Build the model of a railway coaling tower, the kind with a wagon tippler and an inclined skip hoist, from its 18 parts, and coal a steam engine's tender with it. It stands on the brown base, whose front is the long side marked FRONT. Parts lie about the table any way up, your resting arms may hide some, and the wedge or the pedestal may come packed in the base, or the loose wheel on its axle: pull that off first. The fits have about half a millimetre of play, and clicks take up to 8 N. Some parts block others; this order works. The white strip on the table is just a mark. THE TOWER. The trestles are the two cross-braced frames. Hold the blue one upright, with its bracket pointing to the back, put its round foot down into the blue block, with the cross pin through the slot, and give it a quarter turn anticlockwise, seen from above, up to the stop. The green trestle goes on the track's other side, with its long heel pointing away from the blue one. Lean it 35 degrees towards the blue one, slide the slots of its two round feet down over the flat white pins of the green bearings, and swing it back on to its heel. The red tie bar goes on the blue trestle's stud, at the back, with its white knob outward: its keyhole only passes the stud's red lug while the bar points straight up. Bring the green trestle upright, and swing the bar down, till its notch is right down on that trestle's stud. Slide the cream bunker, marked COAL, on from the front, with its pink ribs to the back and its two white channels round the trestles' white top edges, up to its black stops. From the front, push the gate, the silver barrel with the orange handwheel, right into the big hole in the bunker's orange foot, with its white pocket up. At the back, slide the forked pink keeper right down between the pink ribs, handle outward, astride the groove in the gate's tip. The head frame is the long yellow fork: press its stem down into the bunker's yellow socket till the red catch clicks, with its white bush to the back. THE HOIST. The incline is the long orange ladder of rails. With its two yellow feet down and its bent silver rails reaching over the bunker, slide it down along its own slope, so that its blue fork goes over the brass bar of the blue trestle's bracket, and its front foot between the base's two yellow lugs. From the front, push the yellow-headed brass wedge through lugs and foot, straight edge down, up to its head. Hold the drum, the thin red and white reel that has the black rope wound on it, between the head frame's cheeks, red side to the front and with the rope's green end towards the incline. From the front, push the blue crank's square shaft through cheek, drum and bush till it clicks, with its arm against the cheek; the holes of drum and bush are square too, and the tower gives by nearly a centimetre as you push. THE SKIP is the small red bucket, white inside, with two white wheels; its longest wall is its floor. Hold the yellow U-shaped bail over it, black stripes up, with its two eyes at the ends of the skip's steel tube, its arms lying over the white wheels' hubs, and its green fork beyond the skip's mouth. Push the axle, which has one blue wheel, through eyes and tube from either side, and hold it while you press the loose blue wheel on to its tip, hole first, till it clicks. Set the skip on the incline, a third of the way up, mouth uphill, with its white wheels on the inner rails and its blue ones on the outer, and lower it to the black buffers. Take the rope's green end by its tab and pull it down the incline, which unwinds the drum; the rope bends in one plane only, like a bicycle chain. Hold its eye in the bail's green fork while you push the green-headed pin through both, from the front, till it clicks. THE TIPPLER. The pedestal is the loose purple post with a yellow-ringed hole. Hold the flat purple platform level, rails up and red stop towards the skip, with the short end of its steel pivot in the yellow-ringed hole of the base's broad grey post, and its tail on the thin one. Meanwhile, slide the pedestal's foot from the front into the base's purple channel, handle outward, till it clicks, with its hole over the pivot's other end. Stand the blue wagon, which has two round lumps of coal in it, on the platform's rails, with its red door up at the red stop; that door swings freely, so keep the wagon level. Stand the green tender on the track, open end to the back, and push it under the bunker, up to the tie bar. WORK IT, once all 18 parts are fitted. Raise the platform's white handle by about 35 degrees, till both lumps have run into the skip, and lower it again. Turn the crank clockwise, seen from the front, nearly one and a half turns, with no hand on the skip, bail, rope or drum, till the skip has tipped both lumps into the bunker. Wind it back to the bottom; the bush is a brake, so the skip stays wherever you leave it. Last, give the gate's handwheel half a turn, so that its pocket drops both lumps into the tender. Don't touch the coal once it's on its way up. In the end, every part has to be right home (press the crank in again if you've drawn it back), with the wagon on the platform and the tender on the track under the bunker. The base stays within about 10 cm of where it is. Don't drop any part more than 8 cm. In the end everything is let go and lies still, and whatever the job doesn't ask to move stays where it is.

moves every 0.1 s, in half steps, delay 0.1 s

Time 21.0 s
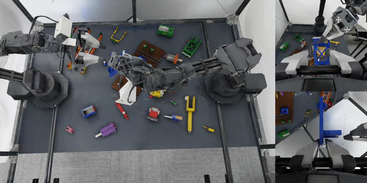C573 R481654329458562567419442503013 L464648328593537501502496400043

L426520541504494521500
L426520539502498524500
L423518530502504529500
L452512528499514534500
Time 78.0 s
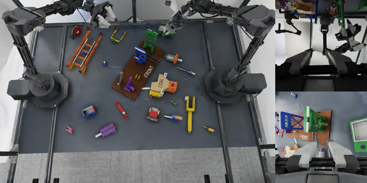C573 R529718395437574478536554576020 L468689388583523449551504586034

L506512437517524498500
L512520433518526501500
L510528430522530501500
L507520447517524503500
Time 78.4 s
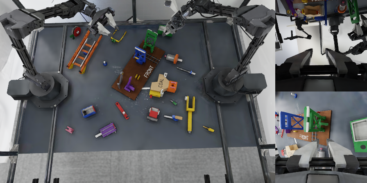C573 R529718395437574478536554576020 L469692378575529441563492577034

L511522440517526503500
L508528433521532503500
L504534424527536501500
L505536418529540502500
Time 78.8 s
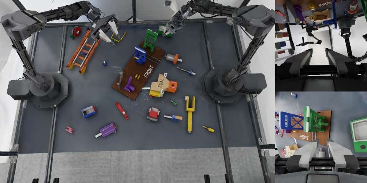C573 R529718395437574478536554576020 L470696367564538433576484564034

L500534422527540501500
L496534425528540499500
L493534430526540499500
L490532432526540499500
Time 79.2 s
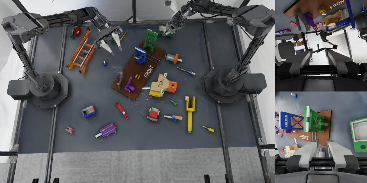C573 R529718395437574478536554576020 L470702355548549427587474541034

L489532434524540498500
L487532438524542498500
L483532440524542498500
L482530442524542495500
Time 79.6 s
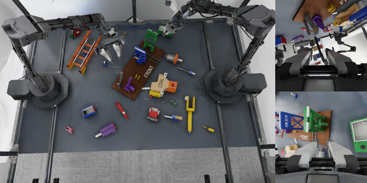C573 R529718395437574478536554576020 L468707345532559426593467515034

L480528445524542495500
L479528447522544494500
L477528451521544496500
L478528453521544496500
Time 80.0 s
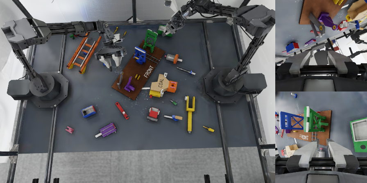C573 R529718395437574478536554576020 L465710337519566427593463490034

L478526458522542494500
L475526459520544493500
L475524463520544493500
L474524465519544495500
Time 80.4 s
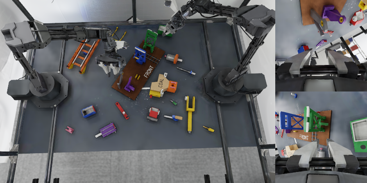C573 R529718395437574478536554576020 L461714329503575434583462460034

L476522468517544494500
L476522468517546494500
L476522473518546492500
L476522473518546492500
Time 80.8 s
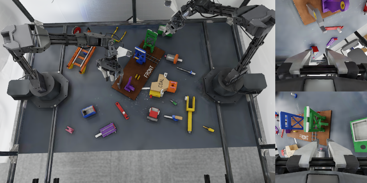C573 R529718395437574478536554576020 L458717325492580441570463440034

L477520476516546493500
L478518478516546493500
L478518481516546493500
L478518481516546493500
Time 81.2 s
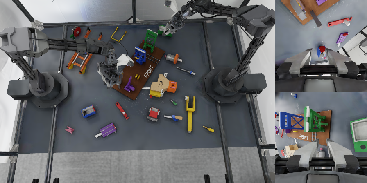C573 R529718395437574478536554576020 L454719321482586452550466420034

L480518482515546494500
L482516483515548494500
L483514486515546494500
L482514488514546492500
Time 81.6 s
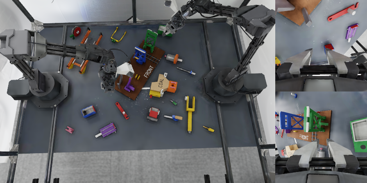C573 R529718395437574478536554576020 L451722318475591466522471407034

L484512488514548492500
L485512489513548493500
L488512489515548494500
L490510490513548493500
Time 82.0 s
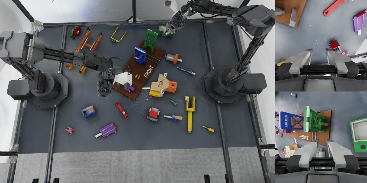C573 R529718395437574478536554576020 L448723316472594479494477403034

L490510490513548493500
L491508492512548495500
L492508493514548496500
L492508493514548496500
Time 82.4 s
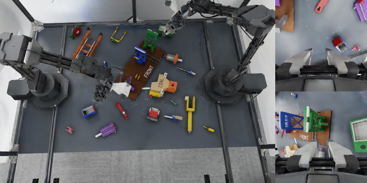C573 R529718395437574478536554576020 L446724314471596493467483407034

L495508493512548495500
L497506494512548495500
L499504493512548495500
L499504493512548495500
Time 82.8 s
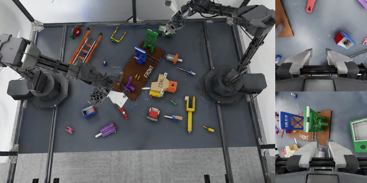C573 R529718395437574478536554576020 L446724313474596506443490419034

L500504491512548495500
L500502491514548496500
L503502490514550496500
L503502490514550496500
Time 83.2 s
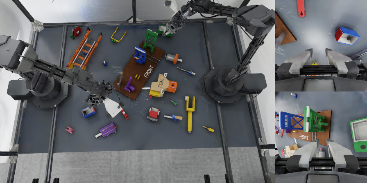C573 R529718395437574478536554576020 L446723311480596518422496437034

L506500490512548495500
L506500490514548496500
L506498490514548496500
L508498486514548496500
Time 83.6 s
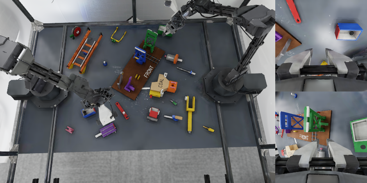C573 R529718395437574478536554576020 L446723309489595528408501461034

L506498485514546496500
L508498486514544496500
L508498491511534497500
L507498488510532499500
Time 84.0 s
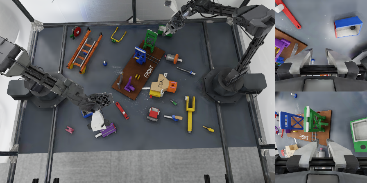C573 R529718395437574478536554576020 L447722306498594535401504484034

L507498488510534499500
L508498486510534499500
L505500491508522498500
L504502497505512498500
